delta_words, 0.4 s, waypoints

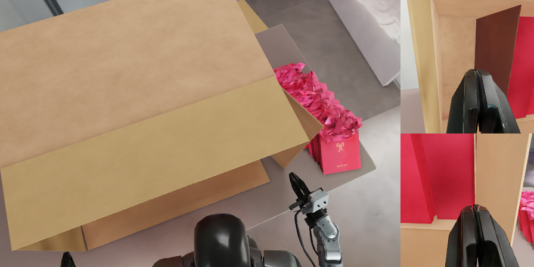R 263 905 204, -46 -6 88, 88 7 47, 0. L -319 799 -12, -14 -21 97, 99 0 14, 0. Camera 1117, -1 94 35, 100 1 0

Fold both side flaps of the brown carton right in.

R right 73 up 37 away 73 tipaway 9 ccw 2 tipleft 1 L left 98 down 50 near 19 tipnear 8 ccw 12 tipright 2
